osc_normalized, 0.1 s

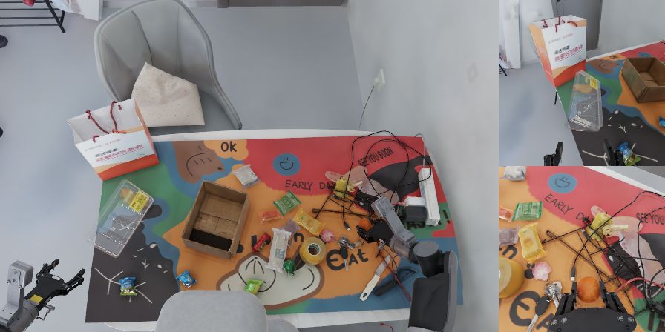R 373 -411 60, 55 32 -77, 49 -87 0, 36. L 253 434 167, 74 -29 -60, -38 -92 -2, 70. Camera 47 -30 1237, 42 -2 -91, -4 -100 1

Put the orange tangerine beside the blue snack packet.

[-0.038, 0.104, 0.080, 0.000, 0.000, 0.000, 0.16, 0.000, 0.000, 0.000, 0.000, 0.000, 0.000, -1.00]
